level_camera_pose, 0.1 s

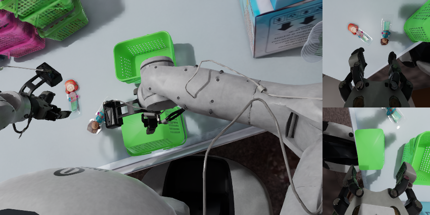R -276 724 150, -48 87 -7, -19 -2 98, 119. L -550 681 175, 2 98 21, 81 11 -58, 65. Camera 878, -29 93 21, 95 30 0
R431681287452587493481498598119 L362670294502598521581511442065

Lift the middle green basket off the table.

R430682285452587492480498598120 L362670294502598521581511442066
